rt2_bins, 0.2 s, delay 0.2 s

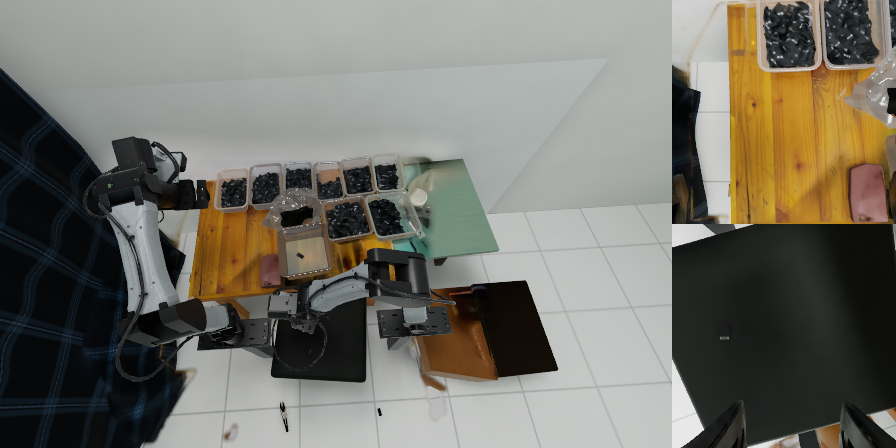R 40 51 480, 12 12 -98, 93 -36 7, 46. L 275 316 799, 51 3 -86, 2 -100 -3, 98. Camera -178 -47 1428, 49 -1 -87, -6 -100 -2

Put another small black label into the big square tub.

0 113 129 103 133 132 134 131 128 128 128 128 128 128 0
